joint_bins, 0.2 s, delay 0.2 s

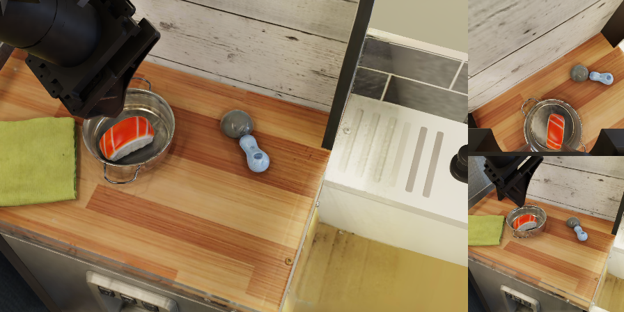R joints 18 90 60 -38 23 48, 319 67 85, 44 -26 -86, -55 -83 -3, 38. Camera 15 -171 596, 48 16 -86, 32 -95 0

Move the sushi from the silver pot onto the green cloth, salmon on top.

128 128 128 128 128 128 133
